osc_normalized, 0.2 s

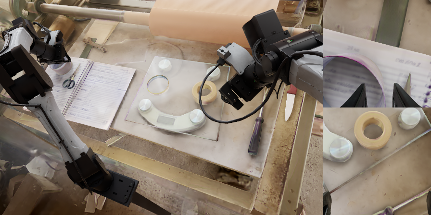R 339 -12 167, 23 45 -86, 90 -44 1, 98. L 387 707 88, 41 10 -91, 31 -95 3, 28. Camera -34 -70 695, 41 38 -83, 36 -90 -23

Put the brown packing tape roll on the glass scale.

[0.000, 0.000, 0.000, 0.000, 0.000, 0.000, -1.00, -0.003, 0.000, 0.000, 0.000, 0.000, 0.000, 0.43]
